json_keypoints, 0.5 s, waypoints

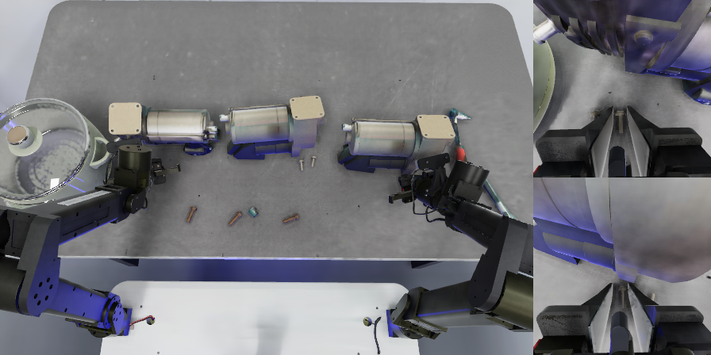R 325 -354 12, 61 21 -77, 27 -96 -5, 20. L 354 280 12, 61 13 -78, 20 -98 -1, 21. Camera 9 -13 861, 35 0 -94, 0 -100 0
{"right": {"points": [252.7, -379.0, 104.3, 319.9, -334.4, 13.2, 330.7, -373.3, 11.1]}, "left": {"points": [280.6, 263.7, 106.1, 357.9, 259.6, 12.0, 349.6, 299.9, 12.4]}}

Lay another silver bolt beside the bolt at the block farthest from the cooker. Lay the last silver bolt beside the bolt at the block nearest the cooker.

{"right": {"points": [241.3, -383.6, 138.8, 305.3, -325.3, 46.6, 325.0, -402.9, 46.0]}, "left": {"points": [266.1, 260.4, 141.2, 348.0, 237.0, 47.6, 331.6, 315.9, 48.1]}}
